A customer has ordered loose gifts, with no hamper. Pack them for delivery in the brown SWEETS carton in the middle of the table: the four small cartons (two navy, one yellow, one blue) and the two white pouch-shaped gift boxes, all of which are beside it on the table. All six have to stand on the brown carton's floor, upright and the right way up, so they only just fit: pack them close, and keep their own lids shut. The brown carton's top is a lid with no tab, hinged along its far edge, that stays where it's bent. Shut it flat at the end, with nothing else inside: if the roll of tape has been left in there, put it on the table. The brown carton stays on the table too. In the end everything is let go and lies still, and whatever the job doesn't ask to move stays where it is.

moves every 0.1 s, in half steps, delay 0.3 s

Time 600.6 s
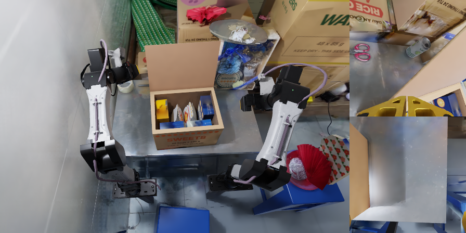C561 R585661356497589546600501506094 L460647394558545567574437478000

L510524553505534455500
L515526554501534458500
L517534553498532461500
L521534546494530466500
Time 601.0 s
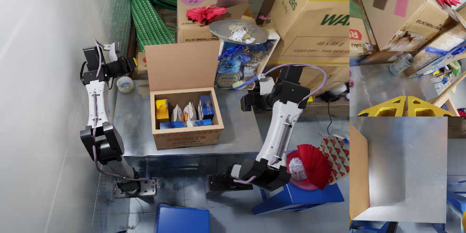C561 R585661356497589546600501506094 L459645404571527565562432460000

L527534538491528471500
L533532532489526478500
L545528530490524482500
L556524524491520486500
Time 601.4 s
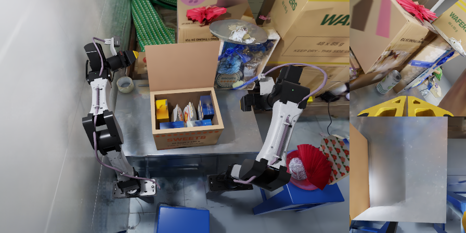C561 R585661356497589546600501506094 L459644415581507558547433443000

L555520521491514490500
L545522517489510493500
L536522516492508494500
L531526513492506496500
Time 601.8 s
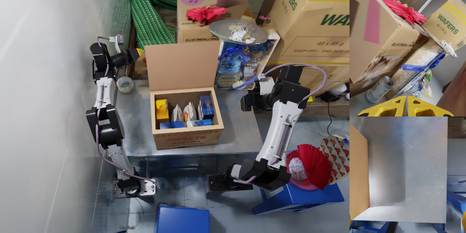C561 R585661356497589546600501506094 L466644419585501552538431439000

L528528514491506497500
L528530514491506499500
L525530513493506498500
L525530513493504498500
